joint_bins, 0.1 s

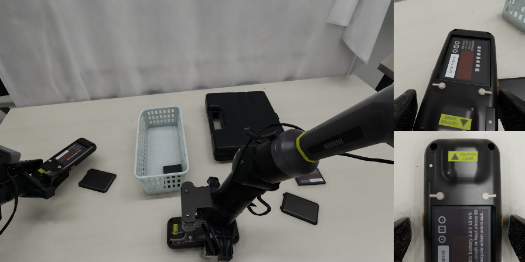R joints 37 104 -39 46 23 -94, 200 -72 21, 1 35 -94, 100 0 1, 88. L joints 21 113 -25 50 -56 -6, 361 287 63, 79 -37 -49, -43 -90 -2, 76. Camera -13 -37 516, 72 -6 -69, -9 -100 0

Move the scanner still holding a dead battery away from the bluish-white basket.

128 128 128 128 128 128 225 127 134 121 125 129 127 148
